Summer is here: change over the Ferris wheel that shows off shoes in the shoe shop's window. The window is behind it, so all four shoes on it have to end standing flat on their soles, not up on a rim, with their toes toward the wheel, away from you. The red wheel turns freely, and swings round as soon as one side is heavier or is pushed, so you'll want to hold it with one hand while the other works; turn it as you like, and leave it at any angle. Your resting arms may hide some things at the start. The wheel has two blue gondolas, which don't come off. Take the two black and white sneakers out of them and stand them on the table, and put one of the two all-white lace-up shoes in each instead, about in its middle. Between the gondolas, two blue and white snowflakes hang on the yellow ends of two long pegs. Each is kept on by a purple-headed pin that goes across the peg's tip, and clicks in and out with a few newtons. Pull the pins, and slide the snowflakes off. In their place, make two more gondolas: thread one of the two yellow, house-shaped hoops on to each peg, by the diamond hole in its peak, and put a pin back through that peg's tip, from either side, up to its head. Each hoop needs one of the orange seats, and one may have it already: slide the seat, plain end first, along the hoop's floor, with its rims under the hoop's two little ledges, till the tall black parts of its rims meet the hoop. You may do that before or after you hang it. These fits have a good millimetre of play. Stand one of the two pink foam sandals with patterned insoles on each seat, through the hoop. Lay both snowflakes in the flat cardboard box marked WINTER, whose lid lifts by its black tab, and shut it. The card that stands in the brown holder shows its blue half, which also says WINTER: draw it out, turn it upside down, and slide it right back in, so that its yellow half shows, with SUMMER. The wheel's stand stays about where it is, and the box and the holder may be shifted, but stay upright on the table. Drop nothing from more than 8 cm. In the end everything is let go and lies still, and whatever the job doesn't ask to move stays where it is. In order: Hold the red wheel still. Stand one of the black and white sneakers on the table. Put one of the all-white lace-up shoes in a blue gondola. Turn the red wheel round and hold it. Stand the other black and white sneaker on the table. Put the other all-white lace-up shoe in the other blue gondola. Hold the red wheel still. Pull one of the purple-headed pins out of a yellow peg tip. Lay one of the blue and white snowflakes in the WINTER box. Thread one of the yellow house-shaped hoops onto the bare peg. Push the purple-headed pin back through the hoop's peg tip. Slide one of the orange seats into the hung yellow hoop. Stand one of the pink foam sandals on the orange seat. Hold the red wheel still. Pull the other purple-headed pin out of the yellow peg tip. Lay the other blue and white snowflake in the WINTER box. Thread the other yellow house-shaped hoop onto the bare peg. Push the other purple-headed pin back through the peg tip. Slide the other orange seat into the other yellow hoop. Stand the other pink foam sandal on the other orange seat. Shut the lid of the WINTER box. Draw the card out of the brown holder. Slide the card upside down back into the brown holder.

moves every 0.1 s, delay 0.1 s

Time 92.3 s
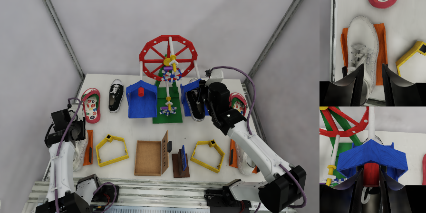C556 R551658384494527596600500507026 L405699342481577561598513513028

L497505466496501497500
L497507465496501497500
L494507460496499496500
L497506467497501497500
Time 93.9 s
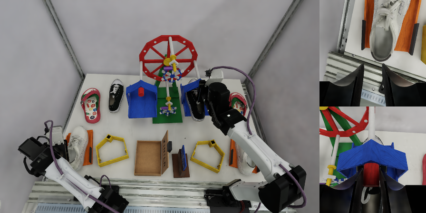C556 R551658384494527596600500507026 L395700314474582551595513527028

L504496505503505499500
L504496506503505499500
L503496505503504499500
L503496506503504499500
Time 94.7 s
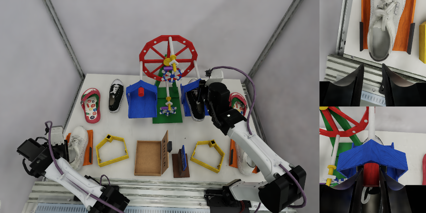C556 R551658384494527596600500507026 L396699316477580555597512523028

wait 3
L499503501
L498506501
L497508502
L495511502
L494513503
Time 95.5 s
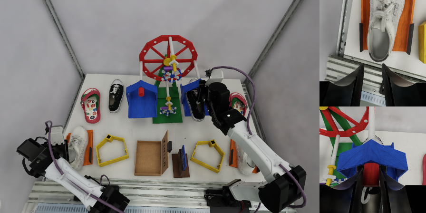C556 R551658384494527596600500507026 L396699316477580555597512522028

L494516503
L494518503
L494518504
L494516504500499500500
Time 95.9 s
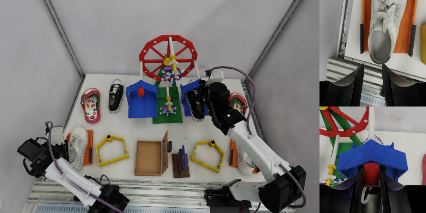C556 R551658384494527596600500507026 L395701317477580556597512522028

L494516504
L495517503
L495518503
L495518503
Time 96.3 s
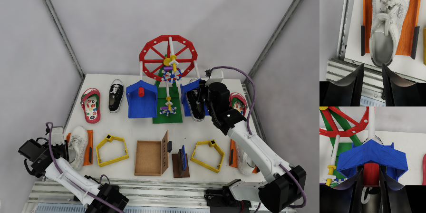C556 R551658384494527596600500507026 L394703317477580556597513522028

L494518504
L494518504
L495517503
L496517503
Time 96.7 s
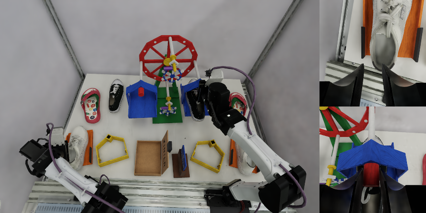C556 R551658384494527596600500507026 L393706318477580556597512522028

L496517503
L497518503
L497518503
L497517503
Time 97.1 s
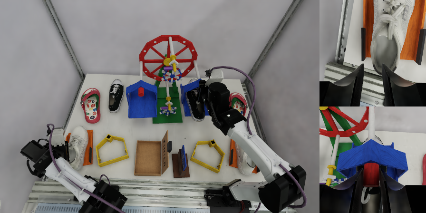C556 R551658384494527596600500507026 L392709319477580556597513522028

L497517503
L497517503
L498518503
L498519503
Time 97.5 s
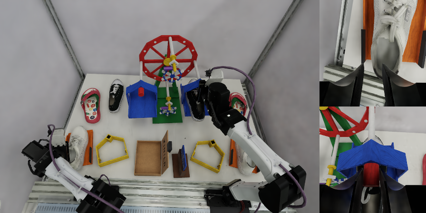C556 R551658384494527596600500507026 L391711319477580556597512522028

L498517503
L498517503
L497517503
L498519502499497499500
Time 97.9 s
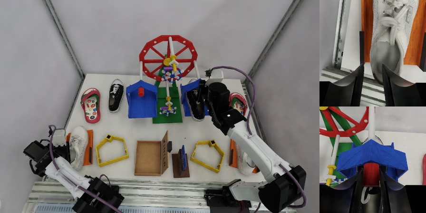C556 R551658384494527596600500507026 L391714321478580556597512521028

L497519501499497499500
L497517501499497500500
L498514500
L499512500
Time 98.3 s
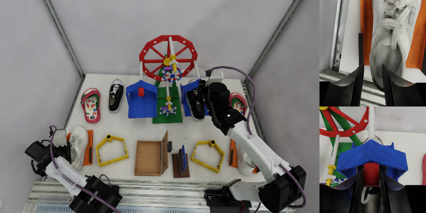C556 R551658384494527596600500507026 L390716321478580556597511522028

L499511499
L500510498498498500500
L500511497498497499500
L500511497498498499500
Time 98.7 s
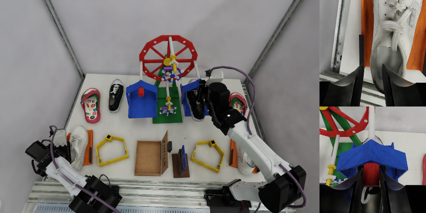C556 R551658384494527596600500507026 L390717322478579557597511522028

L500510497498498499500
L499506498
L499502499
hold
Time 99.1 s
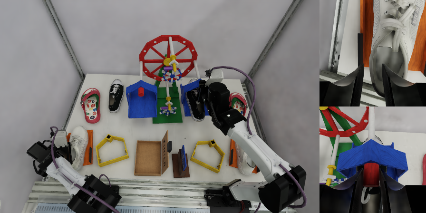C556 R551658384494527596600500507026 L390719321477580555597511523028

L501501499
L501501499
hold
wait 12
L501501499499500500472
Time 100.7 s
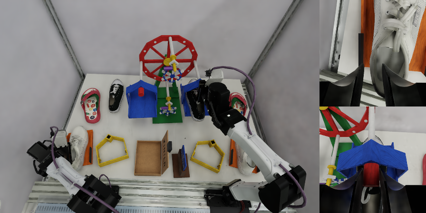C556 R551658384494527596600500507026 L390719321477580555597511524028

L501501499499500500472
L501500499500500500483
hold
hold
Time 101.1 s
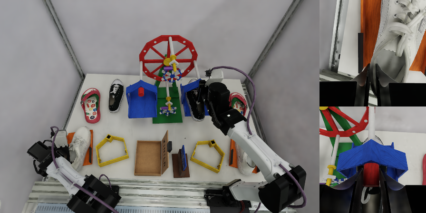C556 R551658384494527596600500507026 L390719321477581555597512523005

hold
hold
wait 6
L501486500
L501472500
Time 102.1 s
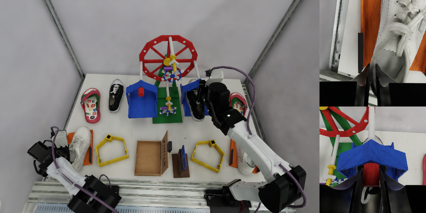C556 R551658384494527596600500507026 L390719321477580555597512523005

L500459501
L496446504
L499438509504501504496
L507437512505502505496
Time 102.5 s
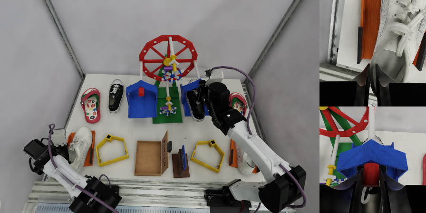C556 R551658384494527596600500507026 L393710319481583552597508523005

L523438514506504504496
L536438515508505503496
L543436516509504503496
L544435516509503502496
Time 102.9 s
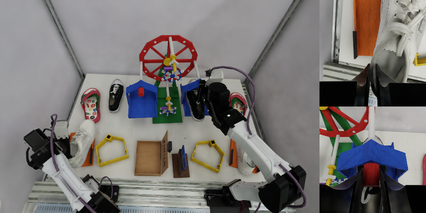C556 R551658384494527596600500507026 L404695323486581556599509513005

L543436516509501501496
L540436515510498501496
L538438515510497501496
L537440515511496501496
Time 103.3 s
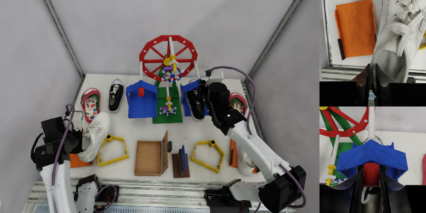C556 R551658384494527596600500507026 L422679325495580560600509498005

L533448514510496501496
L530455513510496501496
L519464512510494500496
L520467510510497500496
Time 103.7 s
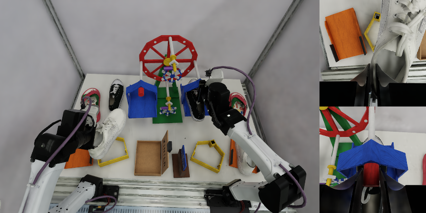C556 R551658384494527596600500507026 L436670324501581559598510485005

L525470509509501499496
L522472510510501499496
L529476508508505498496
L528479507507505498496
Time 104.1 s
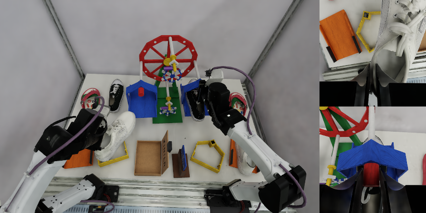C556 R551658384494527596600500507026 L444668322504583556597511477005

L526480508508506499496
L526482509508506497496
L522484511509504496496
L522484512509504496496
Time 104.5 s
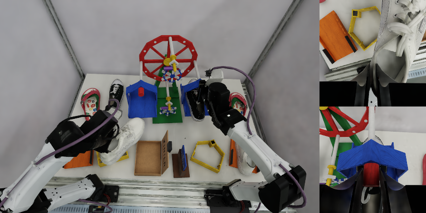C556 R551658384494527596600500507026 L451669320507586551592513464005

L519483514510502495496
L514486517510499495496
L510488520511497494496
L509490521511497494496
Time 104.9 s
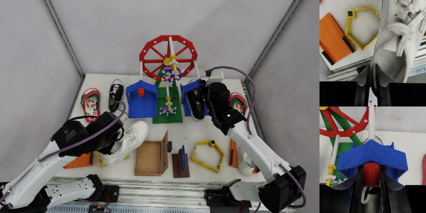C556 R551658384494527596600500507026 L453670319509587549590514460005

L510493522511497494496
L510494523511497493496
L511493523512498493496
L511491523512499493496
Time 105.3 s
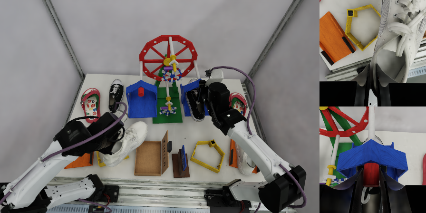C556 R551658384494527596600500507026 L453673320507587549591515461005

L512488521512499493496
L512486521511499493496
L512485520511499493496
L511485519511499493496
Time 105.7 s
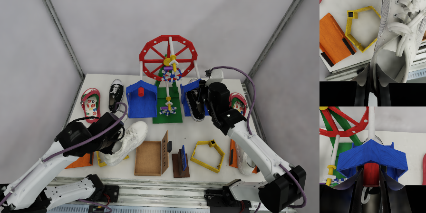C556 R551658384494527596600500507026 L453674321507587550591515461005

L512485518511499493496
L511485518511499493496
L511486517510499493496
L508487515509499494496
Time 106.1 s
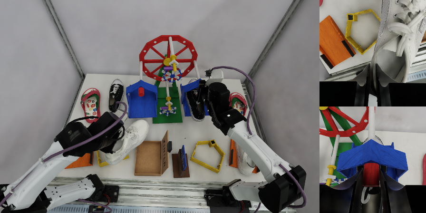C556 R551658384494527596600500507026 L454673322510585552591513461005

L506489512507498496496
L504491509506498497496
L502494506504499498496
L501495503
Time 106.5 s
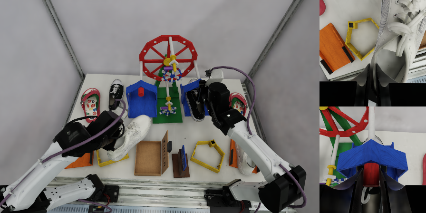C556 R551658384494527596600500507026 L456671325512582557592513463005

L501496501
L500497499
L500498499
hold
